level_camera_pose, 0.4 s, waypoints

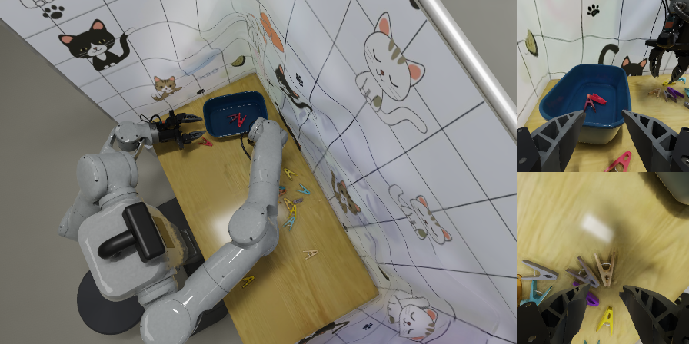R 42 1238 321, 4 100 -2, 53 0 85, 40. L -209 1192 434, 89 35 28, 31 -3 -95, 43. Camera 1298, 0 98 21, 100 0 0
R511809330504600498553500585040 L448798358589535528531497405043

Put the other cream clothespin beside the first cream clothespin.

R507816332505600497551500586041
